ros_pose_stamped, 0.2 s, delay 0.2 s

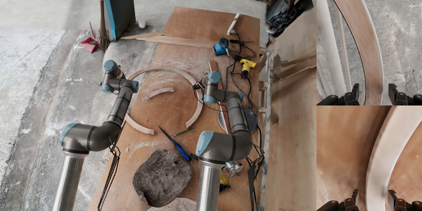R 975 -226 21, 42 15 -89, -33 95 0, 55. L 971 326 27, 32 -11 -94, 32 95 0, 54. Camera 82 14 1151, 53 4 -84, 7 -100 0
right_pose: {position: {x: 0.9755, y: -0.2255, z: 0.0207}, orientation: {x: -0.160, y: 0.960, z: 0.040, w: 0.226}}
right_gripper: {position: 0.0547}
left_pose: {position: {x: 0.9711, y: 0.3258, z: 0.0272}, orientation: {x: 0.159, y: 0.972, z: -0.029, w: 0.170}}
left_gripper: {position: 0.0543}

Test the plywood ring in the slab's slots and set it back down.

right_pose: {position: {x: 0.9776, y: -0.2246, z: 0.0139}, orientation: {x: -0.164, y: 0.960, z: 0.038, w: 0.222}}
right_gripper: {position: 0.0144}
left_pose: {position: {x: 0.9731, y: 0.3252, z: 0.0208}, orientation: {x: 0.160, y: 0.972, z: -0.026, w: 0.169}}
left_gripper: {position: 0.0148}
